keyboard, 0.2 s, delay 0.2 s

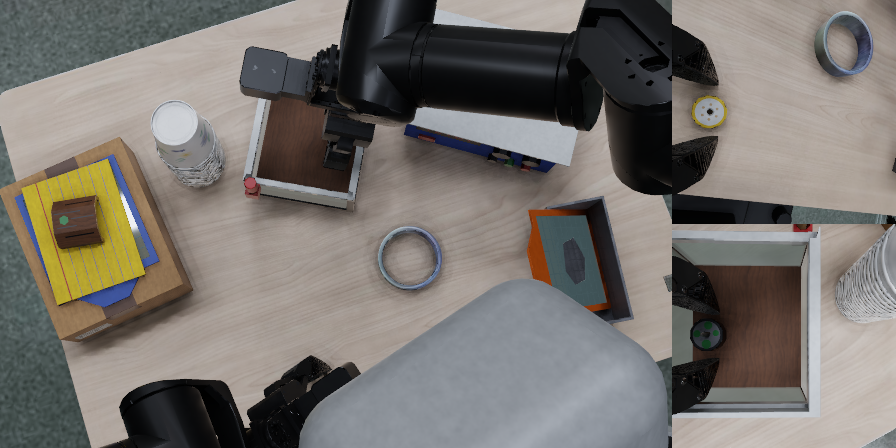R 1 1185 305, -12 99 2, 17 0 99, 45. L 3 1218 -15, 40 88 26, 55 0 -84, 51. Camera 1233, 0 99 16, 100 0 0

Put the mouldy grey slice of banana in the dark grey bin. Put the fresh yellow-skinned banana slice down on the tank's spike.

R> x18 L> x18
